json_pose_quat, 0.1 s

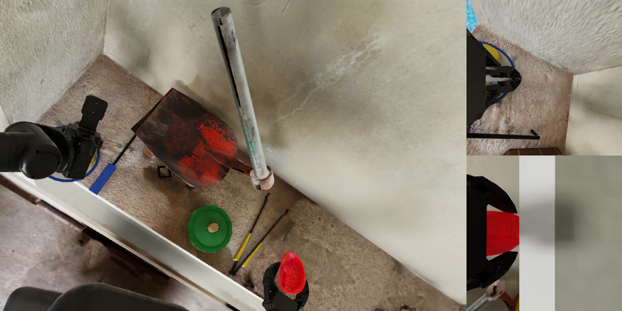R 297 -517 48, 94 -29 -17, 29 96 0, 90. L 517 173 21, 58 15 -80, 4 -99 -15, 0. Camera 144 53 1004, 40 -29 -87, 19 -90 39
{"right": {"position": [0.297, -0.517, 0.048], "rotation": [0.636, 0.113, 0.758, -0.096], "gripper": 0.090}, "left": {"position": [0.517, 0.173, 0.021], "rotation": [0.079, -0.949, 0.003, -0.305], "gripper": 0.000}}

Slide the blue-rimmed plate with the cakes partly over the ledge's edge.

{"right": {"position": [0.295, -0.516, 0.036], "rotation": [0.636, 0.114, 0.757, -0.095], "gripper": 0.080}, "left": {"position": [0.507, 0.175, 0.038], "rotation": [0.082, -0.951, 0.004, -0.298], "gripper": 0.015}}
